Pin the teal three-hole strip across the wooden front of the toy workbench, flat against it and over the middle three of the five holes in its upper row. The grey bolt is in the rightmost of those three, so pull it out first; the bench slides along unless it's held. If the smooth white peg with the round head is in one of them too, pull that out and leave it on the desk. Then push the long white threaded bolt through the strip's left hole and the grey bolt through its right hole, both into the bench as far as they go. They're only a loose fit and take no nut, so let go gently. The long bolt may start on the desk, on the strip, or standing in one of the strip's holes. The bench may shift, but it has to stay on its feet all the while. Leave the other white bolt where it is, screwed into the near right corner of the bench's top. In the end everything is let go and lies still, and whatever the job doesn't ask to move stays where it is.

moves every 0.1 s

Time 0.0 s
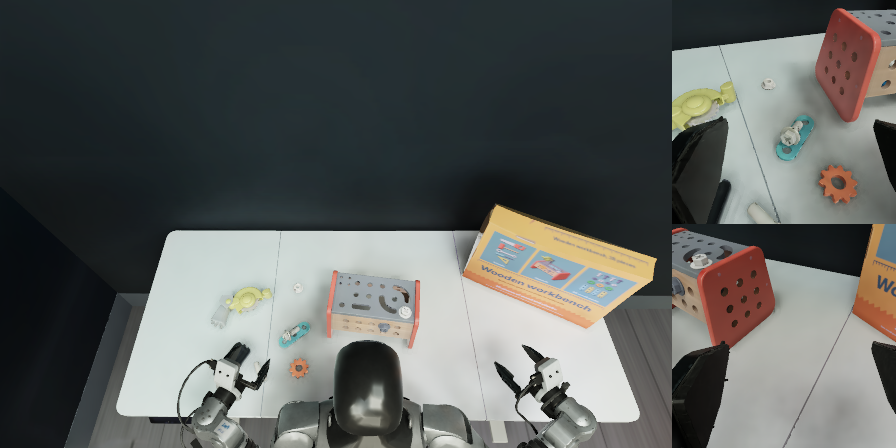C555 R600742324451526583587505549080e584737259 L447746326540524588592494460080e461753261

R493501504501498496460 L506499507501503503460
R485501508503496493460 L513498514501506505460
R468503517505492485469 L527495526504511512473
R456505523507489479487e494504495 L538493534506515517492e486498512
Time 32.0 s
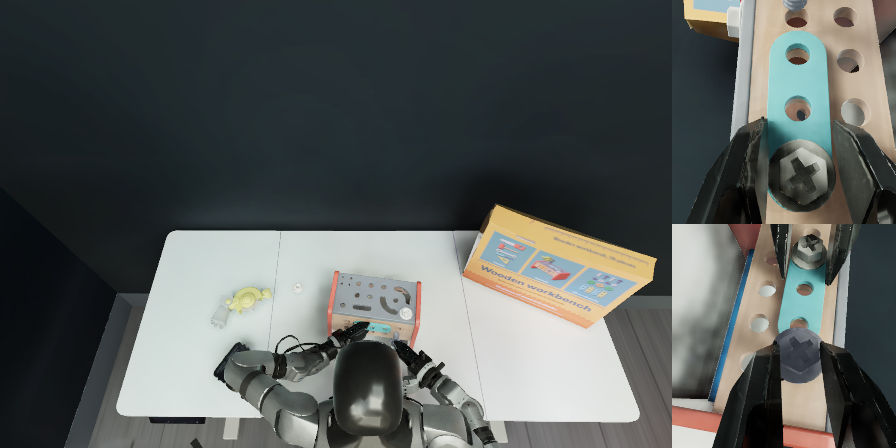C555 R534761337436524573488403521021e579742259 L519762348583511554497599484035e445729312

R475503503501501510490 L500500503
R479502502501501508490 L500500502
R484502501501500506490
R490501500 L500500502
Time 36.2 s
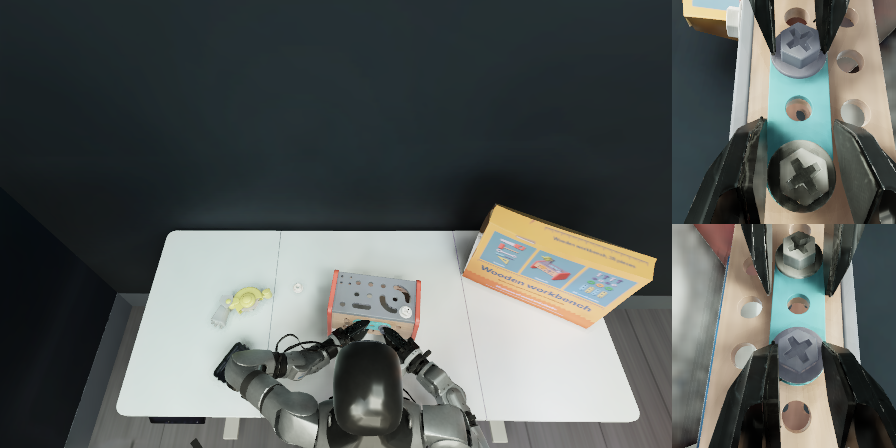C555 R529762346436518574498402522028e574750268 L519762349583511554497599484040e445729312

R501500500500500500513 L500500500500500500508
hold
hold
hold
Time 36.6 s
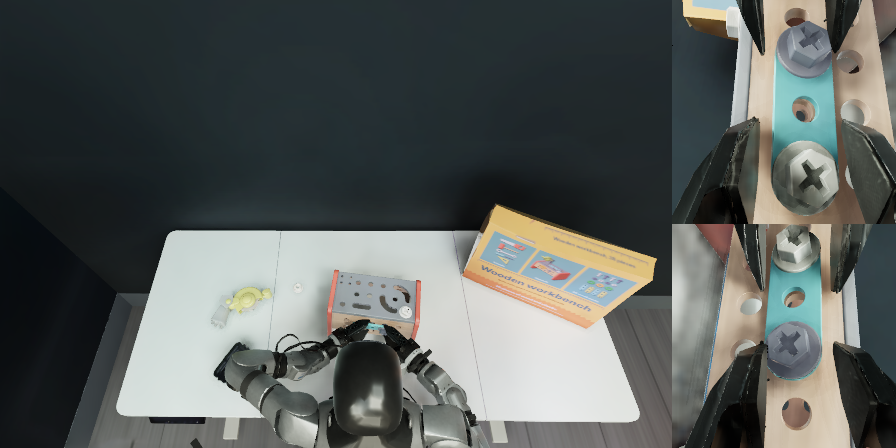C555 R529762347436518575498402522036e574750268 L519762349583511554497599484044e445729312

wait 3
L499500497
L499499494
R499500498 L496498489
R499499496 L493497488
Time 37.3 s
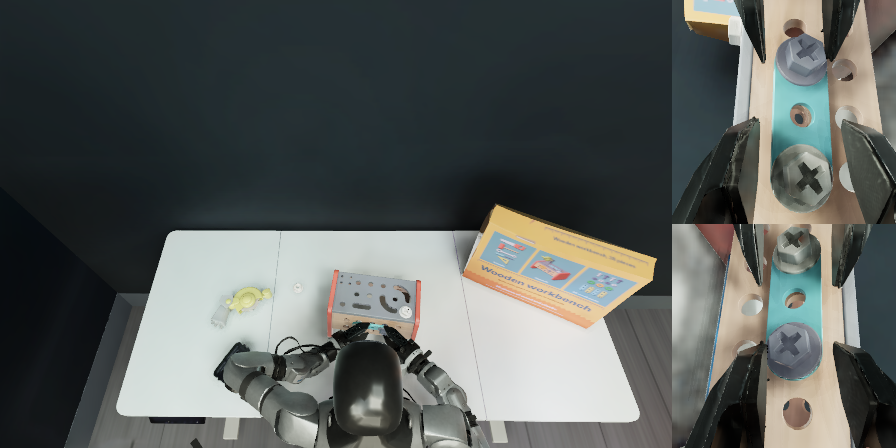C555 R529762346436518575498402522036e574750268 L518762346584511554497599483044e444728311

R499499494 L487497490500500499500
R498498492501499498500 L483497494
R498499493 L484498497499500498500
R498499494502499498500 L487500498
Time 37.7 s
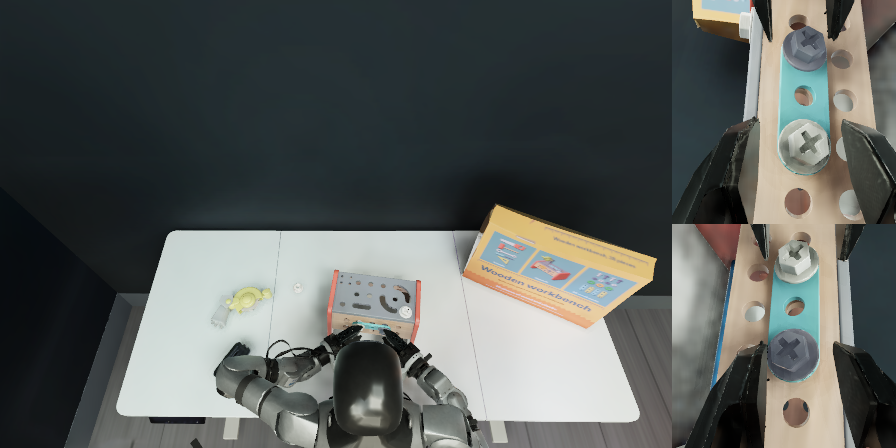C555 R528762344435518574497402521036e574749266 L513761344584510554499599484044e441726308

R499500497 L492501500
L495501501
L497501501
L497501501
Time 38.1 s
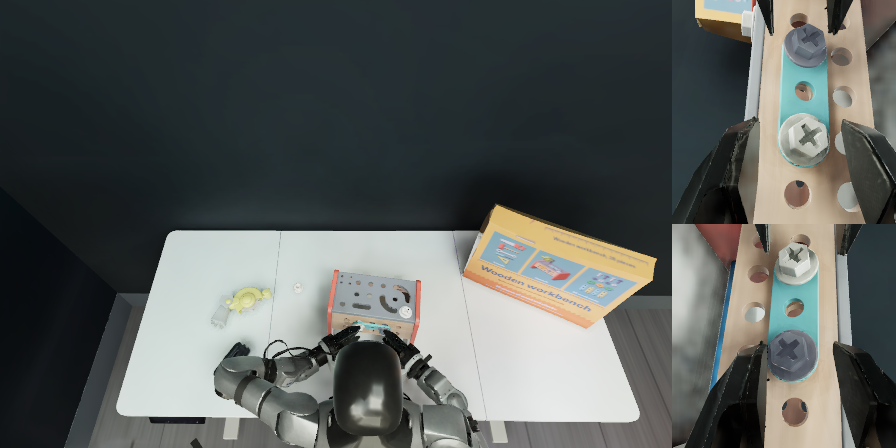C555 R528762343435518574497402520036e574749265 L512761344584509553500599483044e440725308

L497501502
L497501501
L498501501
hold
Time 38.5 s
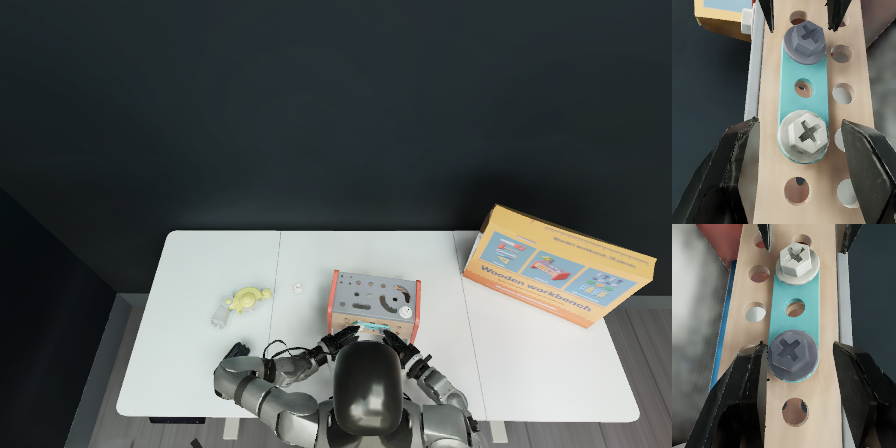C555 R528762343435518574496402520036e574749265 L512761344584510554500599483044e440725307

hold
hold
R500500500500500500464 L500501500500500500460
R500500500500500499464 L500501500500500500460
R500500500500500500479 L500500500500500500471
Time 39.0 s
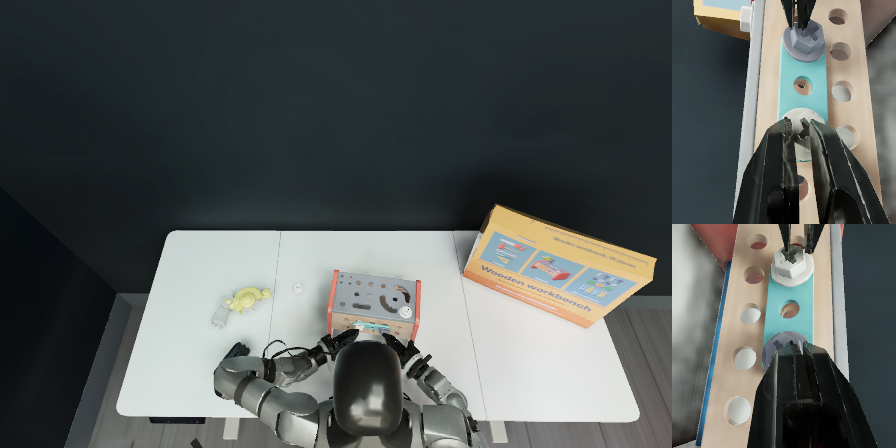C555 R528761343435517574496402519001e574749265 L512761345584510554499599483005e440725307

R500502500 L501500500500501500491
R501501500
hold
hold
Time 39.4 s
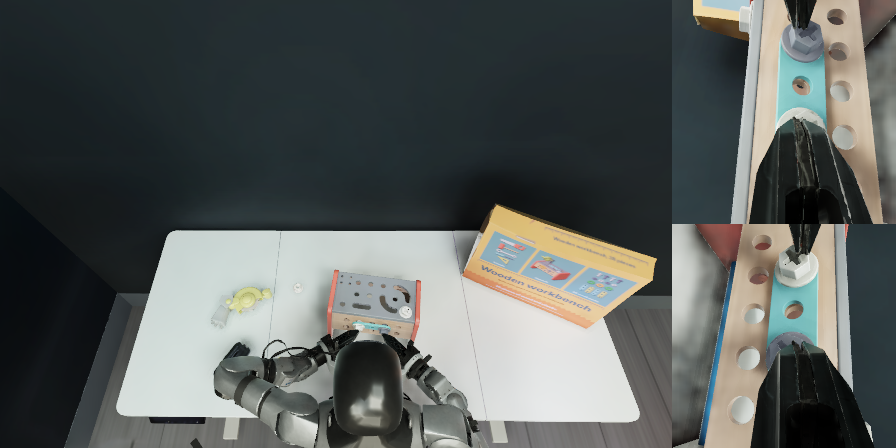C555 R528761343435518574496402520000e574749265 L512761345584510554499599483000e440725307

R500501501
R500500501500501499500 L500500501
R500500502 L500501502499500500500
R499499503 L499501503
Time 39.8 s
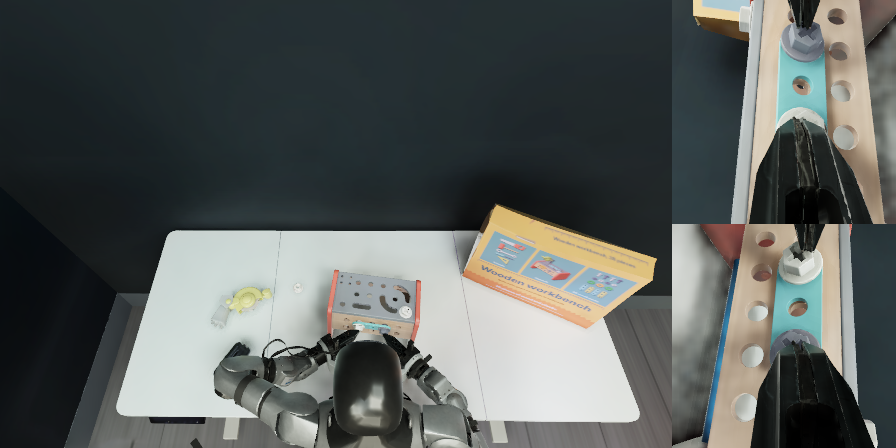C555 R528762343436519574495402521000e574749265 L512761345584510553499599483000e440725308

R499499504 L500501504
R500500505 L500501504
R500501504 L500500504
R500501504 L500499505
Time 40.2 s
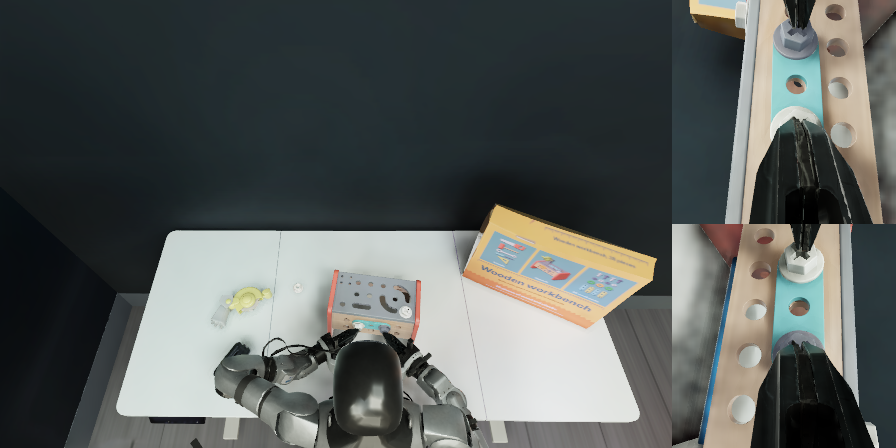C555 R528762344436519574495402520000e574749266 L511762346584511553499598482000e441725308

R500500504 L501499504
R500500503 L501499503
R500500502 L500499502
R500499502 L500499502
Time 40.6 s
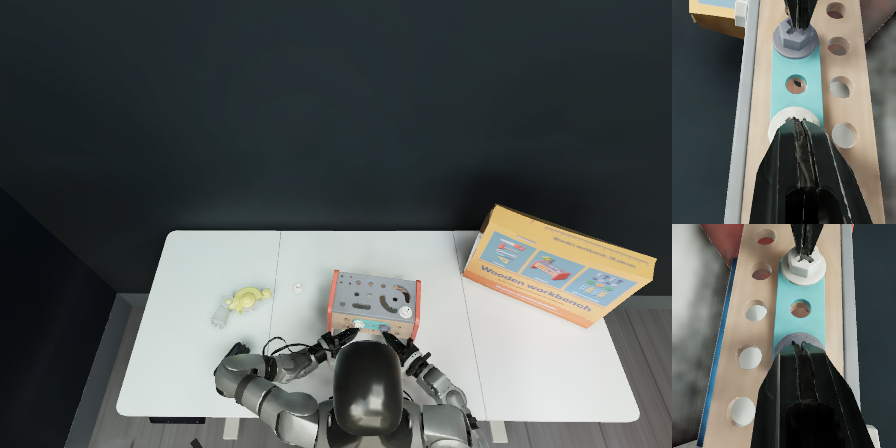C555 R528762345435519574495402520000e574749267 L512762346584511553499598482000e441725308

R500499502 L500499502
L500499502
hold
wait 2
R500499498501500500540 L500499498500499500540
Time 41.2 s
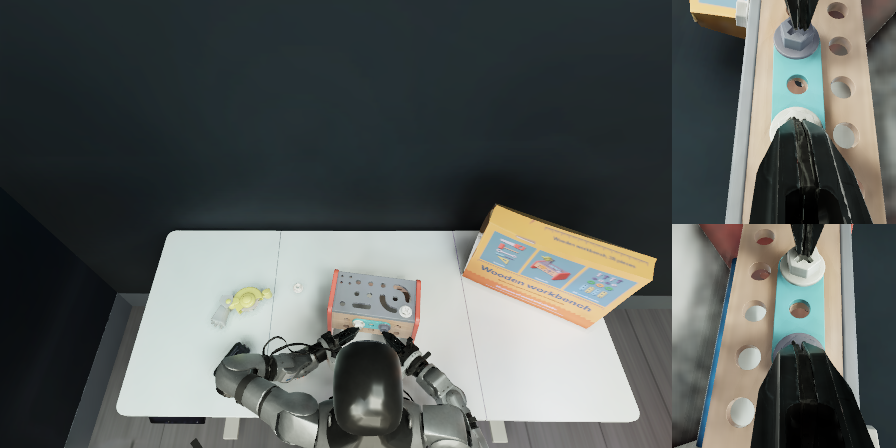C555 R528762345435519574495402520006e574749267 L512762347584510553499598482006e441725308

R499499495501500500540 L499499495500499500540
R502497487500500500529 L494497488500500500528
R503494479501499499509 L490496481500500500509
R508489472 L483494474
